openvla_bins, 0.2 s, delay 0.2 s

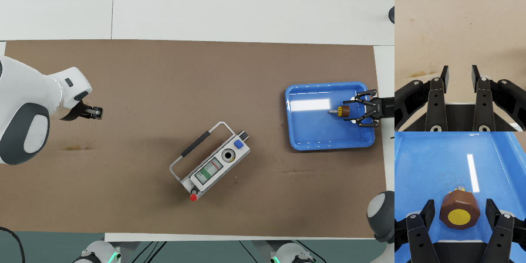R 586 -81 844, -80 4 60, 3 -99 11, 67. L -324 -51 654, 0 11 99, 99 16 -2, 37. Camera 867, 0 -11 -99

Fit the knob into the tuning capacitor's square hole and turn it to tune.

128 128 128 129 128 128 80 128 128 128 128 128 128 106
